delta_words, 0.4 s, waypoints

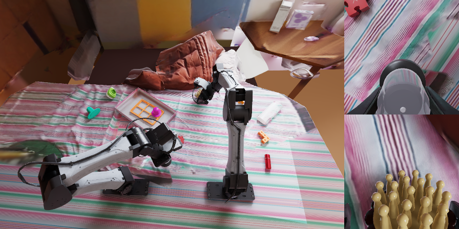R 158 816 675, -46 87 18, 41 3 91, 94. L -45 729 273, 28 95 14, 47 -1 -88, 41. Camera 842, -1 83 56, 100 2 0

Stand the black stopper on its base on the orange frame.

R right 1 up 8 away 8 tipaway 1 cw 1 tipright 1 open 1 L left 62 up 15 away 143 tipaway 2 cw 7 tipright 1 close 16
